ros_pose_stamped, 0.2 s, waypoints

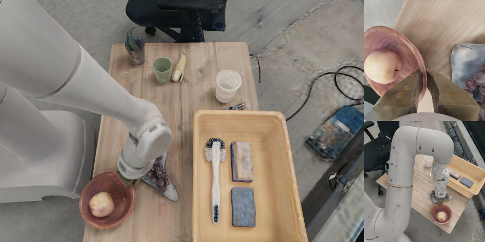R 400 -240 42, -33 -25 -91, 72 56 -41, 10. Camera 549 -411 784, 3 45 -89, 100 -6 1
pose: {position: {x: 0.3997, y: -0.2396, z: 0.0416}, orientation: {x: -0.432, y: -0.877, z: 0.188, w: 0.093}}
gripper: {position: 0.0102}

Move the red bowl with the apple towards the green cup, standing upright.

pose: {position: {x: 0.3997, y: -0.2386, z: 0.0468}, orientation: {x: -0.432, y: -0.877, z: 0.188, w: 0.093}}
gripper: {position: 0.0000}
